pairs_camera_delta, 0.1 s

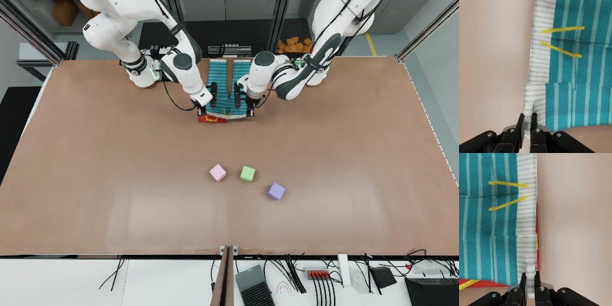R -137 -223 969, 10 31 95, -2 95 -31, 12. L 102 -211 958, -7 35 93, 0 -94 35, 11. Camera 937, -2 -33 -94

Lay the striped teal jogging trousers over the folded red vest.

R: position x=+1 y=+45 z=+31 rotation rx=-1.4 ry=-0.6 rz=-2.3 grip=-12 | L: position x=-4 y=+31 z=+39 rotation rx=+1.0 ry=-0.3 rz=-1.0 grip=-11
